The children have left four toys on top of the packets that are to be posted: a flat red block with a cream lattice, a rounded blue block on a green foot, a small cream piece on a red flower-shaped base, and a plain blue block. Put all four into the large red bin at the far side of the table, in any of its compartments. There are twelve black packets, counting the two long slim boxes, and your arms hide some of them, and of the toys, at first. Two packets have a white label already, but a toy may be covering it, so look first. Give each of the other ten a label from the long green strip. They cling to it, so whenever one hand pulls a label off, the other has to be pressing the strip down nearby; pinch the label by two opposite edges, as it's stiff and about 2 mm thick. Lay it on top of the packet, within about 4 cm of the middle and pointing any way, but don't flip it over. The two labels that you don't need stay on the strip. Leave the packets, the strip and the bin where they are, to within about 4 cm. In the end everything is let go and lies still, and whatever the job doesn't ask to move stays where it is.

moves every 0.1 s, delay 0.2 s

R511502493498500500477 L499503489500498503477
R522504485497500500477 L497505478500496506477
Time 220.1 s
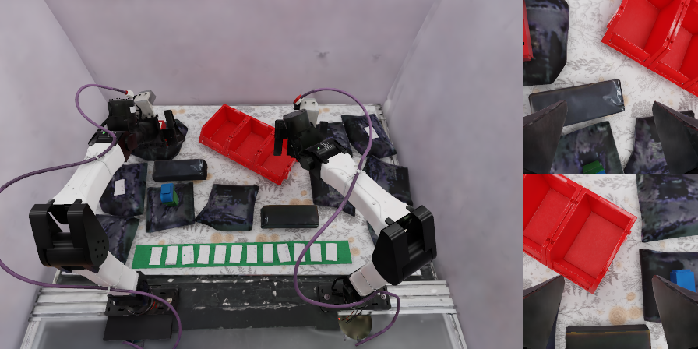C559 R531677385501559580600502497091 L434681394530562573594469488091

R543507470493499500483 L494509454501492512483
R563503458492499500500 L493502438504490517500
R574498452492499501500 L492497429507488521500
R574499449492497500500 L489495430508486522500
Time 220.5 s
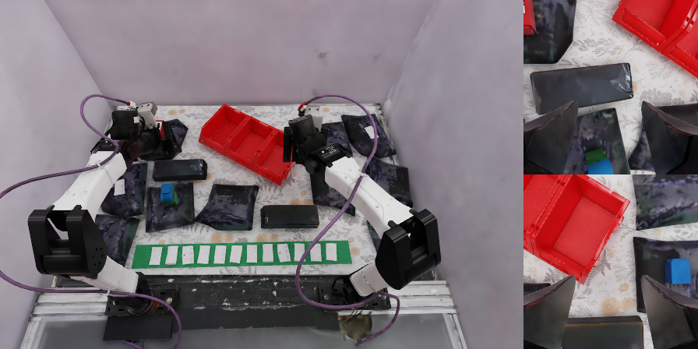C559 R541682379502566575600501497068 L433689382521569570597476494068

R569506447490495500500 L486500445506486519500
R566513446487493499500 L484505457502486516500
R565515445486492499500 L484505478501488511500
R564515445486490500500 L487503490500491506500
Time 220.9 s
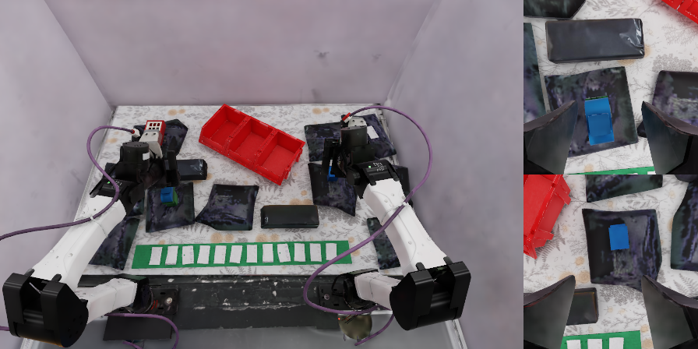C559 R567682364505571570600501492068 L433688362503565576600495500068

R562515444487489500500 L491501496500493503500
R559515445487488501500 L494498499501495501500
R556515446487487501500 L496498499501497501500
R555513448488486502500 L498497500
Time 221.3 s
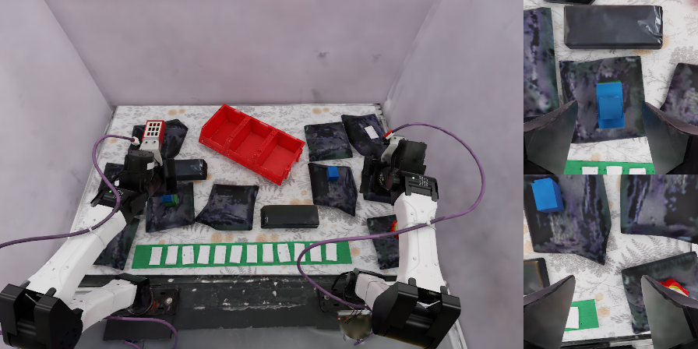C559 R593686349507580559599500488068 L430689359495566575600501506068

R544509460490486502500 L499498499
R534502472495486501500 L500498499
R514495488499486499500 L501498499
R503492497502488499500
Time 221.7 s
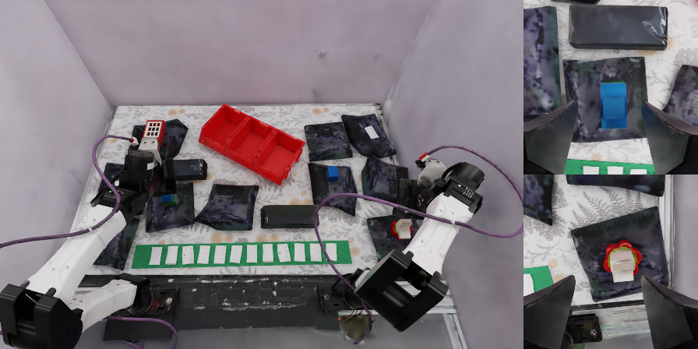C559 R611692333504588547600501491068 L430689359493566575600501508068

R498491502503492500500
R498491503503495500500
R499491503503497501500
R500491503503498501500
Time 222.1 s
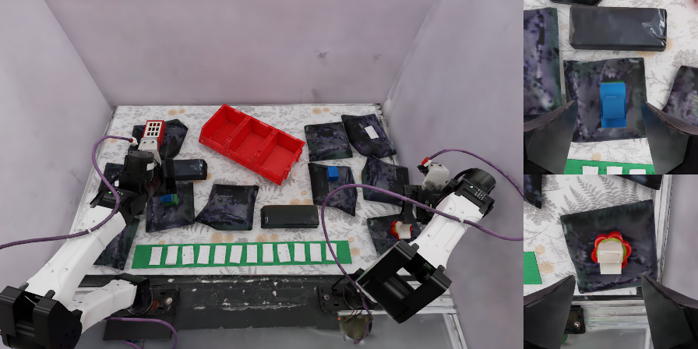C559 R612692332500589546600500499068 L430689359493565575600501508068

R500492503
R500496502
hold
hold
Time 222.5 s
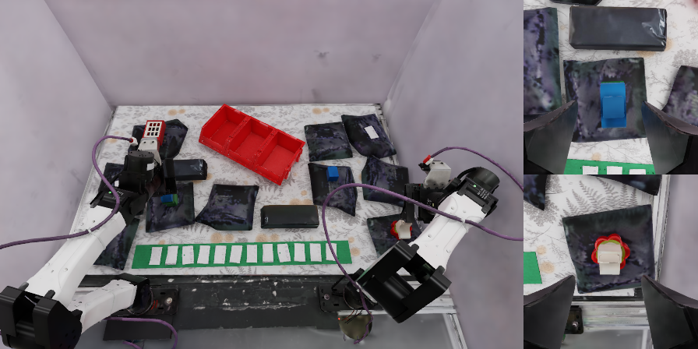C559 R612690333499587549600500501068 L430689359493565575600501508068

hold
hold
hold
R501511500 L501509500
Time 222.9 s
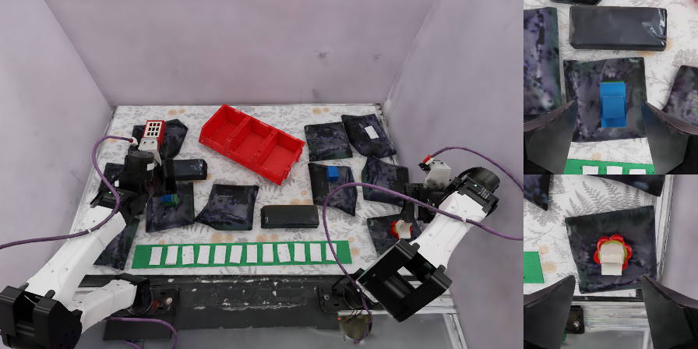C559 R612690333498587549600501502068 L430689359493565575600501508068

R502522501 L502517500500499500500
R503535502 L504526500500498500500
R503546502 L505527503502497499500
R505543504 L504520507504497499500
R507538505501500497500 L502515510505497499500
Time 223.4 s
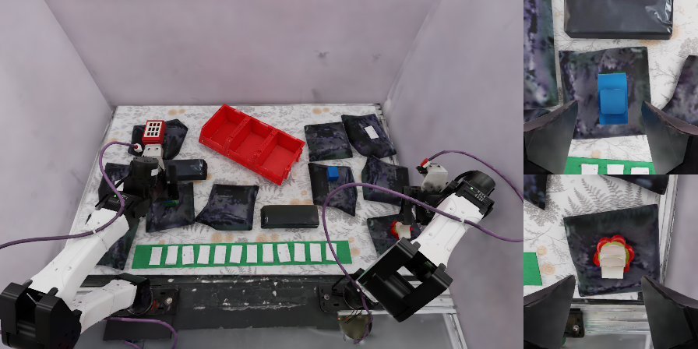C559 R611697332497588547600503502068 L431697356493568573600503507068

R508529506502500496500 L501509511505497499500
R507524505502500496500 L501506511505497498500
R505517504502501497480 L501503510504498499479
R504512502501501498480 L501501509504498499479
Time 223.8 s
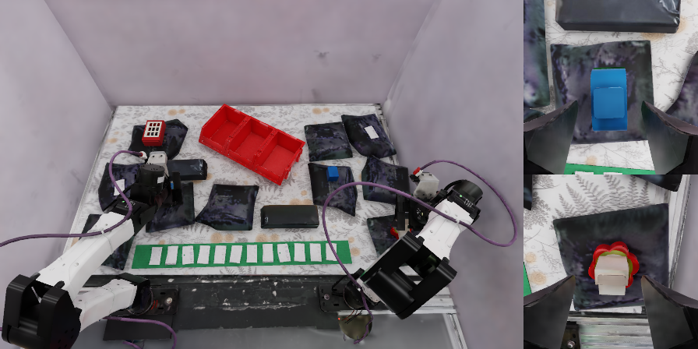C559 R612706333497588548600503502068 L431703356492568573600502509068

R502509501500501498460 L501498508504499499460
R501508500500500499473 L500497507503499499473
R500508499500500499480 L500497506502499499481
R499508499499501500491 L500497506502499499491
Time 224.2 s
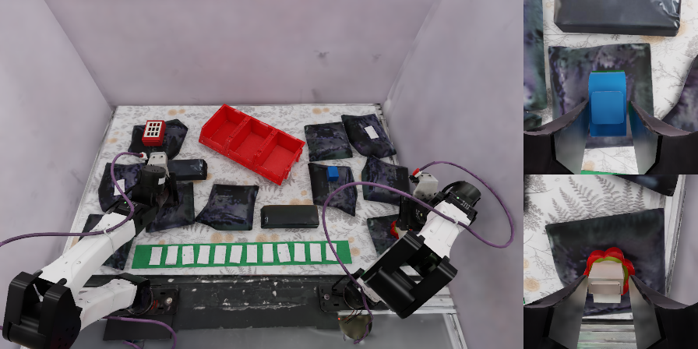C559 R613707334498587549600501502031 L431703357492567574600502509032

R499499499499500500491 L500487506502499499491
R499490499499500500491 L500478506502499499491
R499476499 L503463508
R499463499 L505448511503500499490
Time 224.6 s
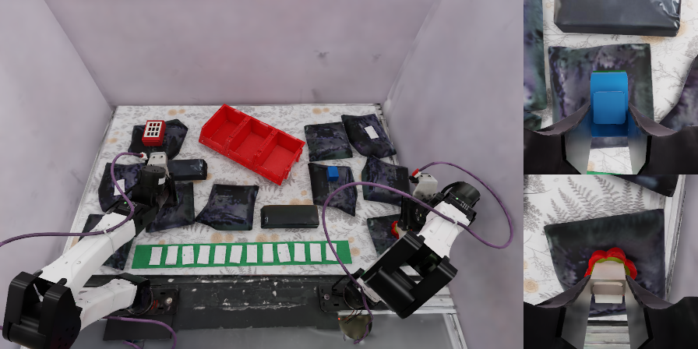C559 R613707334499587549600501502031 L431703357492567574600502509032

R500456499 L524447526503506499490
R498458498 L540457537502512500490
R495473495 L556473548499517501490
R493484494 L563482552498520501490
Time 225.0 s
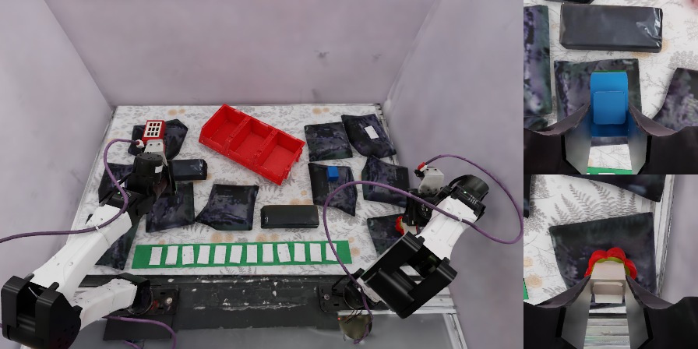C559 R615698335500586550600499502031 L436689364495564577600500506032

R493491494 L565480555500522500490
R495491496 L567474557502523499490
R497490498 L568473557503523499490
R498490498 L570474557502523499490
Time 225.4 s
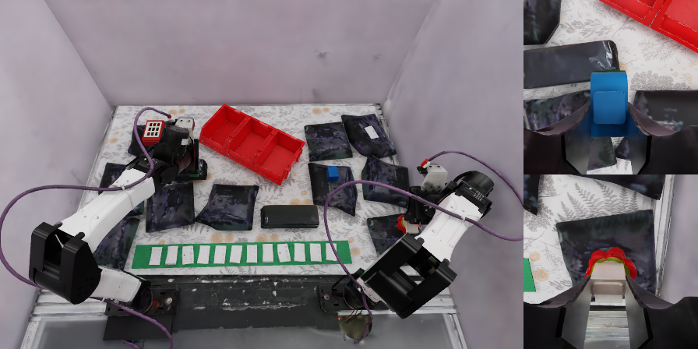C559 R613696334498587549600502502031 L455687380508567574599501488032

R499491499 L570480555501525500490
R500493499 L570485554501526500490
R500495499 L567493550500526501490
R501497499 L565498547500525501490
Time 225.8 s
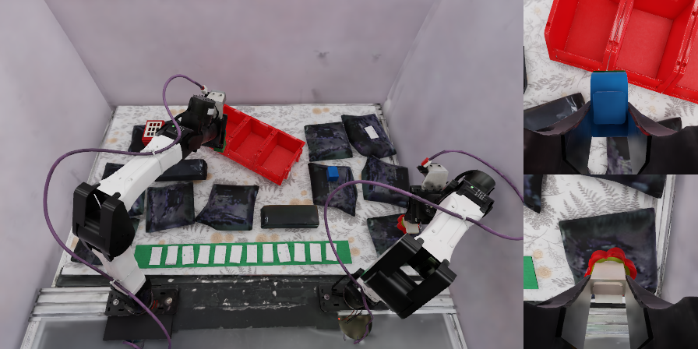C559 R613694334498588548600502502031 L476681401524565572595500468032

L548508531499521501490
L532517516499516501490
L513515500497511502490
L507502499499507500490
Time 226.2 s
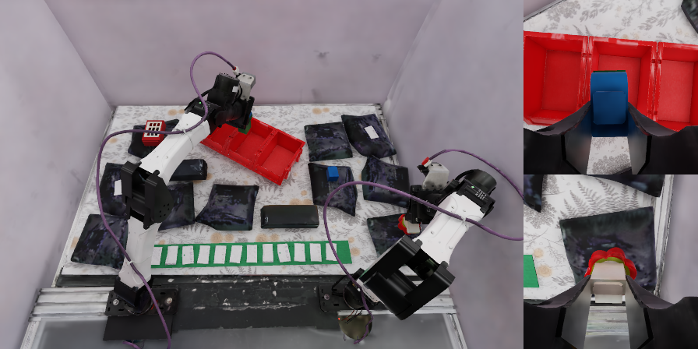C559 R613694333498588548600501501031 L492685415536565566587501451032

L506495501501505499490
L505491502502504498490
L505491503503504498490
L505491503503504498490
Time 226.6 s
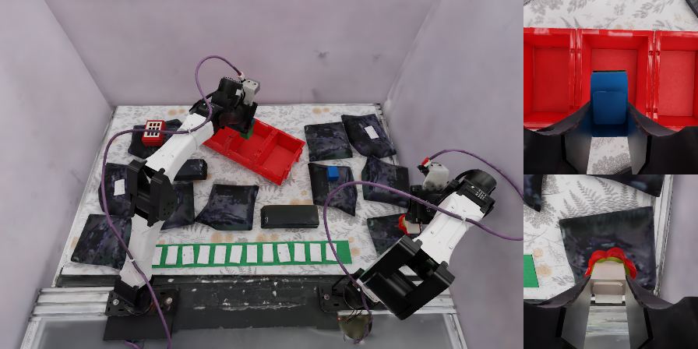C559 R613694333498588548600501501031 L492688414537568563586500449032

L505491503503503499490
L504491504502502499490
L502493503
hold
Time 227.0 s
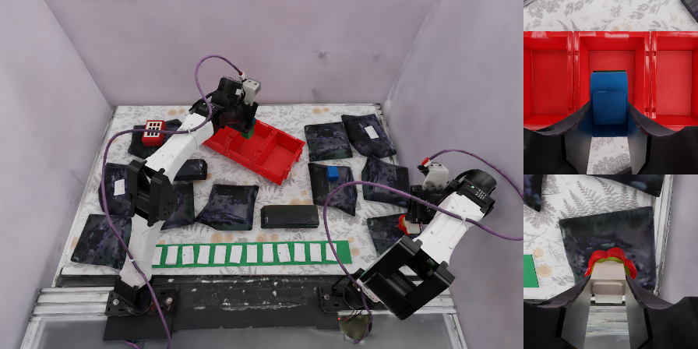C559 R613694333498588548600501501031 L494685414540566564585501447032

L498508498
L498509498
L497508498
L498507498
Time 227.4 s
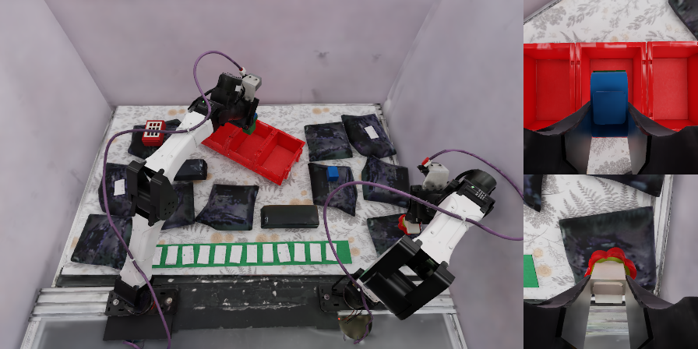C559 R613694333498588548600501501031 L494684415541565564584501446032

L498505499
L498504499
L499503500
L499503500
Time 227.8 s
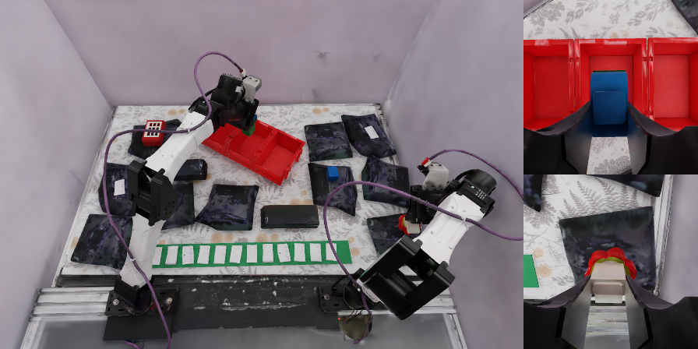C559 R613694333498588548600501501031 L494685414541566563584500446032

L499502500
hold
hold
hold
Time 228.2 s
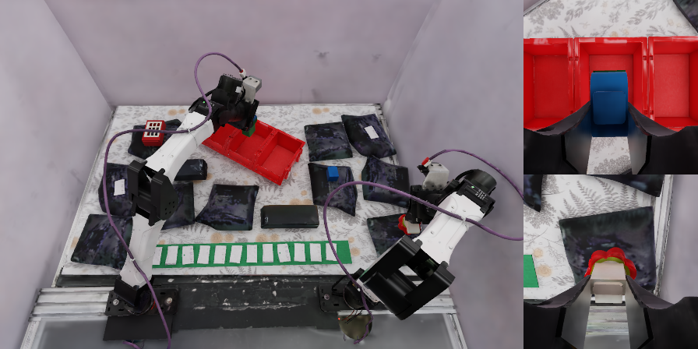C559 R613694333498588548600501501031 L494686414540566563584500446032

L500498501
L500498501
L505509506
L509520511
L511532513
L511538514
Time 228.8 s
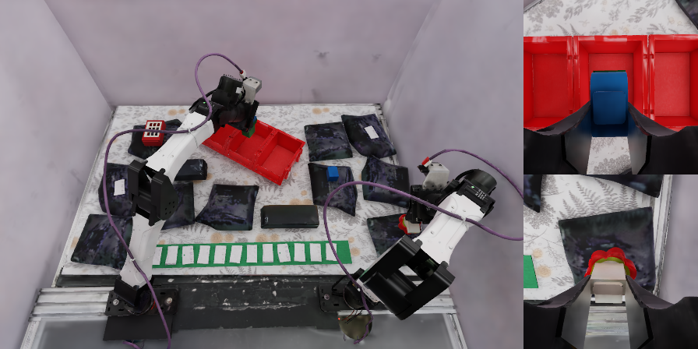C559 R613694333499587548600501501031 L494687415540567563584500446032

L509537509
L508531507504500498490
L508525507505500497490
L508518507506500497490
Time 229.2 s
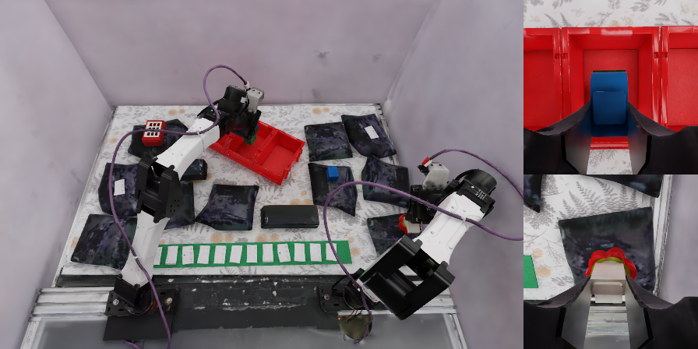C559 R613694333499587548600501501031 L495703416539570560584500446032

L509506509507500496490
L509502508507500496490
L508500507506500497490
L507501506505500497490
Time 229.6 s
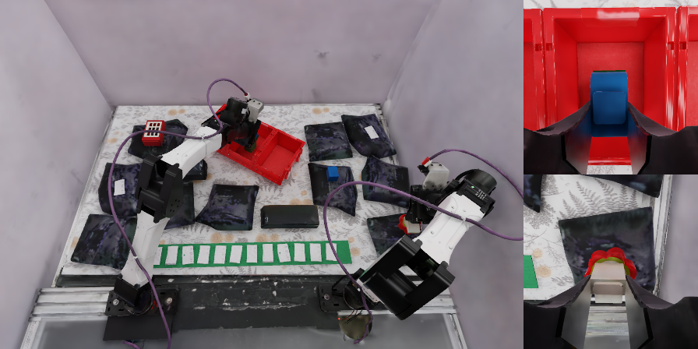C559 R613694333499587548600501501031 L495711416539569561584500446032

R488499509501502500490 L507498505504500498490
R477497518502505499490 L507496504503500498490
R455494535504509499490 L506495503503500499520
R439492544505514499490 L506496503502500499520
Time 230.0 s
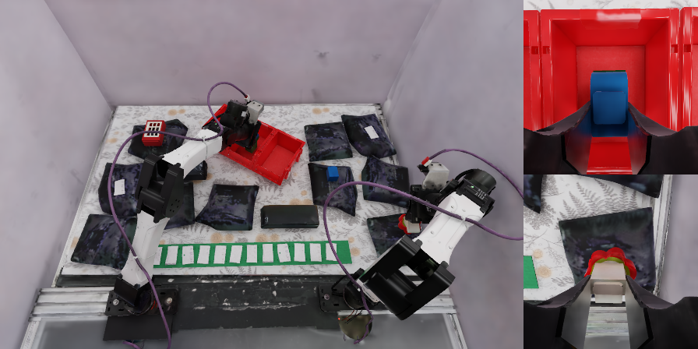C559 R609693337499587549600500502031 L496712417540568562584500446032

R431492550506519499490 L505496503502500499517
R433493552506524500490 L505496502
R439494553507528500490 L505488502
R443493556507530499490 L504479502
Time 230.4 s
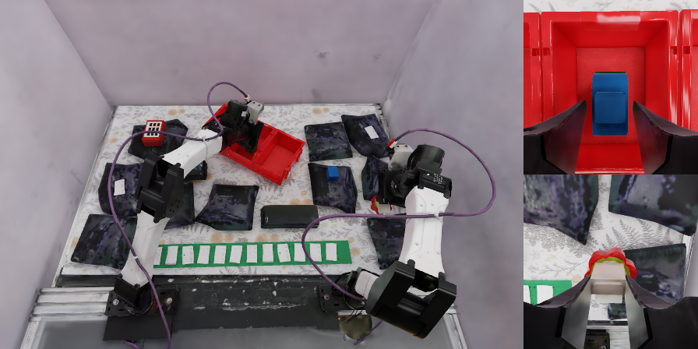C559 R587689351501585553600498502031 L496712417540567562584500446051

R445489562509531498490 L503470502
R444484566512531497490 L501463502
R443483565513530497490 L499455498
R443483563512529497490 L497449494
